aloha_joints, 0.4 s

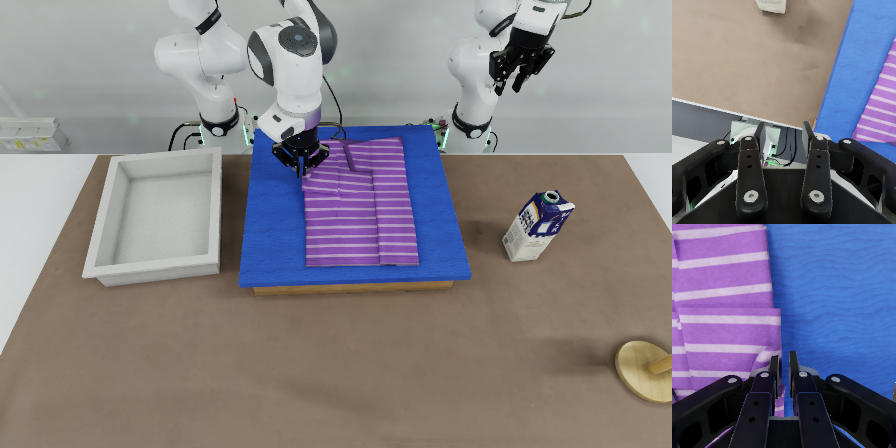R joints 5 -13 31 -132 6 118 35, 371 -120 148, -1 -4 -100, -3 -100 4, 12. L joints -3 -50 -8 -136 -7 87 -20, 274 345 319, 0 -1 -100, 25 -97 0, 42. Camera 1051 -45 882, -58 1 -81, 0 100 1
[-0.047, -0.875, -0.145, -2.374, -0.114, 1.511, -0.344, 0.48, 0.079, -0.226, 0.544, -2.296, 0.107, 2.055, 0.603, 0.13]

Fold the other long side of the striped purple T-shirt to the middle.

[-0.047, -0.875, -0.145, -2.374, -0.114, 1.511, -0.344, 0.48, 0.088, -0.254, 0.519, -2.398, 0.151, 2.157, 0.544, 0.36]
